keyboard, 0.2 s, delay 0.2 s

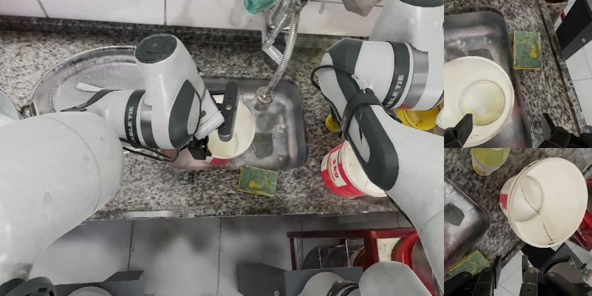R 408 700 223, 17 93 -32, 71 -34 -62, 30. L 100 807 235, 37 92 -14, -18 -8 -98, 86. Camera 1084, 15 96 25, 99 -16 0

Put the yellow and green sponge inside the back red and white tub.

R> x1 L> d24 f1 s12
